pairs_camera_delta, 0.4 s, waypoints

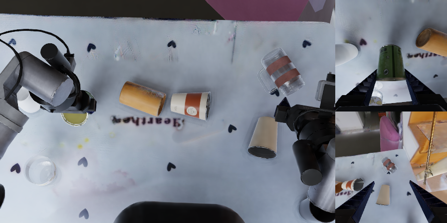R 329 -19 937, 12 -50 85, 99 16 -5, 102. L -246 -1 1083, 6 20 98, 100 3 -7, 72. Camera 1130, 0 -29 -96

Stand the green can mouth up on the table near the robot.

R: position x=+0 y=+0 z=+0 rotation rx=+0.1 ry=+0.0 rz=+0.0 grip=+1 | L: position x=+30 y=+106 z=-42 rotation rx=-23.6 ry=-2.3 rz=+10.1 grip=-41
